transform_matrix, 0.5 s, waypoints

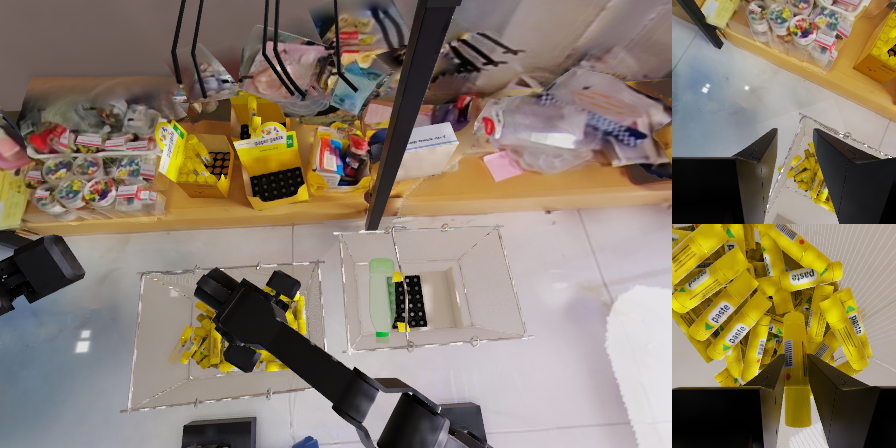R 264 127 108, 5 9 -100, 85 -52 0, 15. L 309 396 383, 42 21 -88, 45 -89 1, 28. Camera 202 -12 814, 36 -2 -93, -6 -100 0
right matrix: 0.519 0.853 0.049 0.264 0.849 -0.521 0.085 0.127 0.098 -0.003 -0.995 0.108; gripper: 0.015
left matrix: 0.789 0.447 0.422 0.309 0.397 -0.894 0.206 0.396 0.469 0.005 -0.883 0.383; gripper: 0.028

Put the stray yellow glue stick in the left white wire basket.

right matrix: 0.514 0.858 0.023 0.252 0.856 -0.514 0.060 0.134 0.063 -0.011 -0.998 0.087; gripper: 0.011
left matrix: 0.789 0.446 0.422 0.309 0.396 -0.895 0.205 0.396 0.470 0.005 -0.883 0.383; gripper: 0.030
